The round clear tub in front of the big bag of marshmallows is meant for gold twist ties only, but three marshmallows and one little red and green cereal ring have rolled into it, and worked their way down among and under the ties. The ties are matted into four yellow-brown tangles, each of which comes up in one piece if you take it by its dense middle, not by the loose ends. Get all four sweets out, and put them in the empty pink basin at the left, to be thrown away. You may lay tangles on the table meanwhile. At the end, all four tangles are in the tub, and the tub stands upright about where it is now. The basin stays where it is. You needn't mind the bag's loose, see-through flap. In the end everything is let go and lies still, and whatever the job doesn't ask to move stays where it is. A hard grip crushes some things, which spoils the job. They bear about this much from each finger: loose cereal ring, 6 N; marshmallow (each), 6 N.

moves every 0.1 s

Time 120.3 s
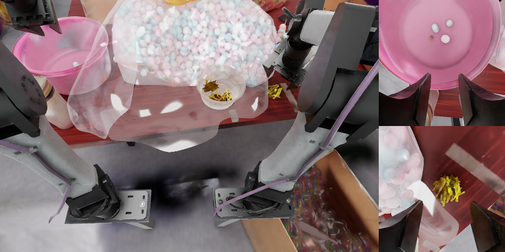C560 R576629364530588537571506430069 L407590374486577562598501520040

R503512505496499501500
R504519506495499502500
R505519507495499502500
R504513508496499501500
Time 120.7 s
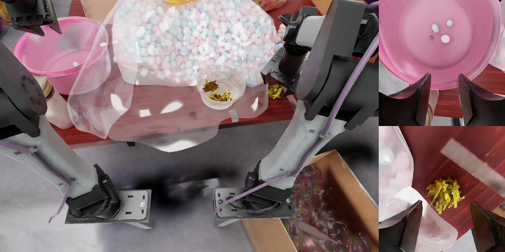C560 R576638363527592529570502429069 L407590374486577562598501520040

R503510510498499501500
R502508509498498501500
R502507508498498501500
R502504508
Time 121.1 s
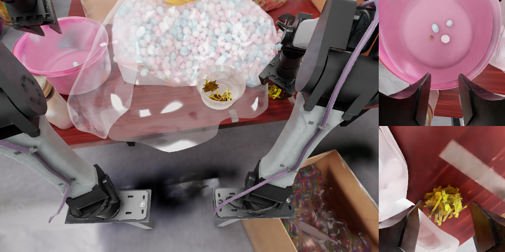C560 R576643364526593525570500429069 L407590374486577562598501520040

R502501508500498500500
R502498507500498500495
R502498507500498500495
R501498505500498500494
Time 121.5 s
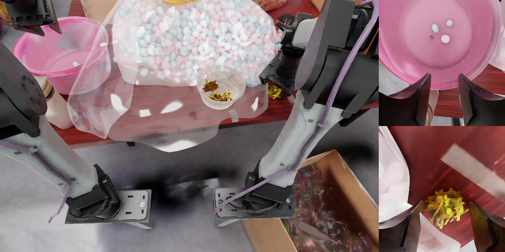C560 R577643365526593525570500429065 L407590374486577562598501520040

R501498504500498500494
R501498504500499500494
R501498503500499500494
R501498502500499500494
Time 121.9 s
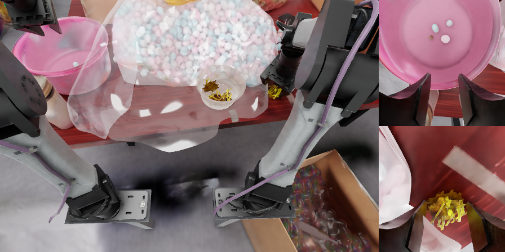C560 R577643365526593526570500429057 L407590374486577562598501520040

R500498501500499500494
R500498501500499500494
R500498500499499500494
R500498500499499500494
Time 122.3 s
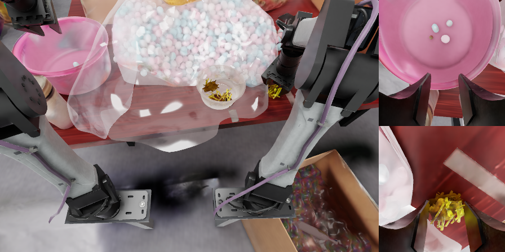C560 R577643366526593526571500429049 L407590374486577562598501520040

R499499498499499500494
R499500497499499501494
R499501497499500501495
R499501497499500501495
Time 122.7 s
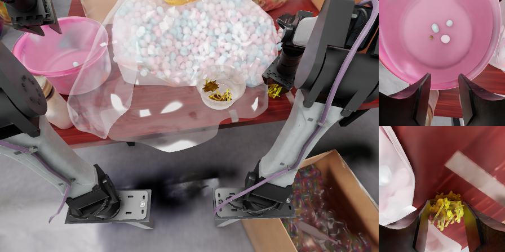C560 R577643367526593527571500430047 L407590374486577562598501520040

R499501497499500501507
R499500498
R499500498
hold
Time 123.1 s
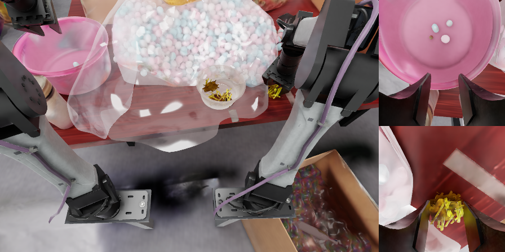C560 R577643366526593526571500430047 L407590374486577562598501520040

hold
hold
hold
R498487501501499500504
R497475501501498500500
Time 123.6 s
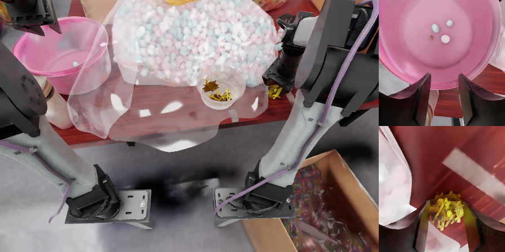C560 R577642365526593525571499430047 L407590374486577562598501520040

R493454502504488497500
R490435503507478495500
R478420503511468493500
R468413505513460492500
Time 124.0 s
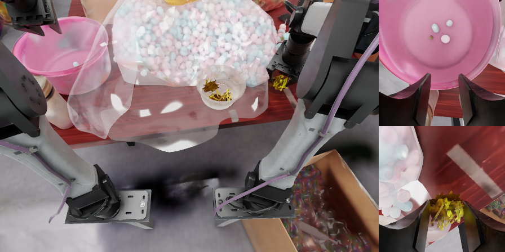C560 R576627366524591533583498444047 L407590374486577562598501520040

R446431504512457491500
R431453501510457491500
R428476498508461492500
R432490495507465493500
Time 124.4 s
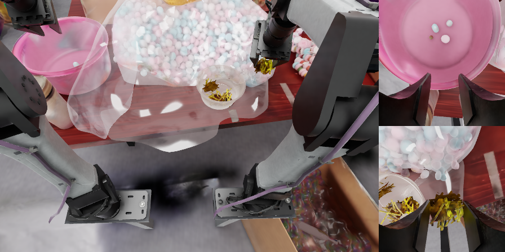C560 R555613367513586548598494483047 L407590374486577562598501520040

R440495497509469494500
R442493502512471494500
R445494506514472495500
R448496509515473496500
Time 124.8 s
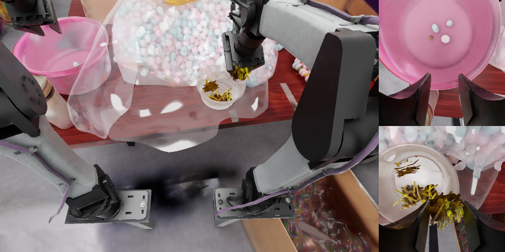C560 R537616364502586552598489514047 L407590374486577562598501520040

R465507511509482497500
R477515512503490498500
R488522514499496499500
R493532513495498499500
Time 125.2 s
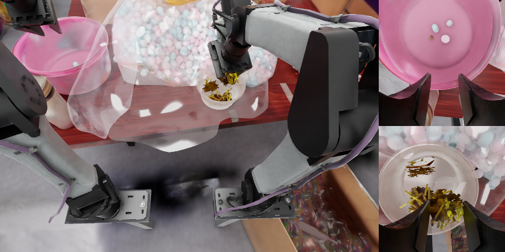C560 R531623364499587549596487525047 L407590374486577562598501520040

R495533512494499498500
R495530514495499499500
R495524515496499499500
R496520516497499499500
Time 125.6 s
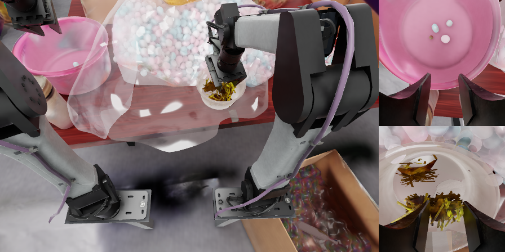C560 R531635364502593536596488527047 L407590374486577562598501520040

R496511515
R496506512
R496503508503500501514
R496503508503500501510
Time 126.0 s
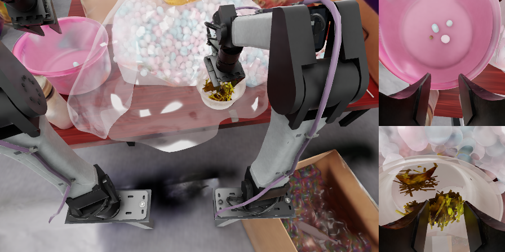C560 R531637365502594535595488527054 L407590374486577562598501520040

R496503508503500501507
R496501508504500501500
R496501508504500501500
R496500508504500501500
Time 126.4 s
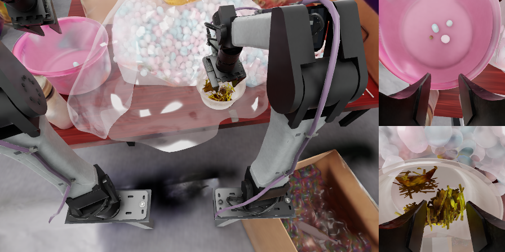C560 R531637366502593536595488527057 L407590374486577562598501520040

R497501506503500501500
R498501504
R499502501
R499502499
